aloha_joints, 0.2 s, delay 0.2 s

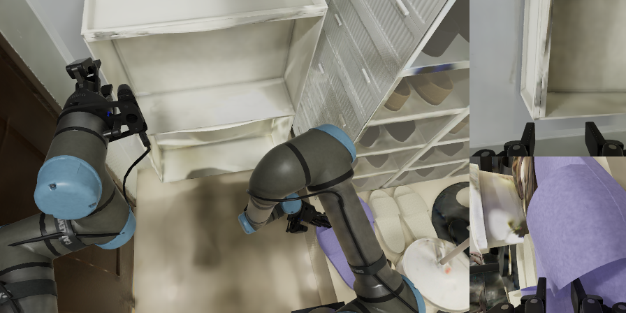R joints -71 -152 -115 -65 50 251, 349 -451 47, -45 -81 -37, 18 33 -93, 26. L joints -76 -69 -115 -13 78 89, 550 192 802, 95 0 -31, -31 -9 -95, 51. Camera 80 -1 1262, 47 -8 -88, -17 -99 0
[-1.324, -1.208, -2.016, -0.229, 1.359, 1.554, 0.58, -1.238, -2.650, -2.000, -1.142, 0.872, 4.384, 0.30]

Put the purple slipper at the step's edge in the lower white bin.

[-1.324, -1.208, -2.015, -0.229, 1.359, 1.554, 0.57, -1.251, -2.657, -2.010, -1.120, 0.860, 4.376, 0.00]
